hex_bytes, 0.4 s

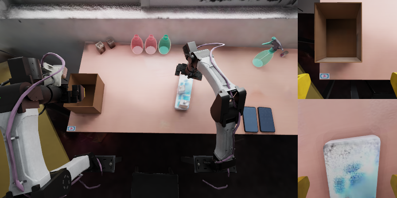R 232 778 431, 6 98 17, 97 -1 -24, 93. L -316 545 226, 1 90 43, 100 -1 1, 94. Camera 852, 1 94 34, 100 -1 0

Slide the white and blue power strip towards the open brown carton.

8097FF8027EC80680B009800800800800800800000
